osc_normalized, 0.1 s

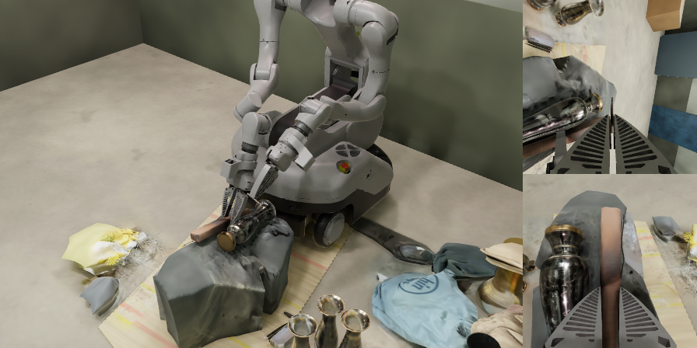R 583 75 305, 47 5 -88, 2 -100 -5, 27. L 579 188 460, 82 -6 -57, 57 11 81, 5. Camera 1588 1107 1470, -62 -55 -56, -66 75 0

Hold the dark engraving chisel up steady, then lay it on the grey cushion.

[-0.001, -0.004, -0.003, -0.003, 0.002, -0.001, 1.00, 0.000, 0.000, 0.000, 0.000, 0.000, 0.000, 0.97]
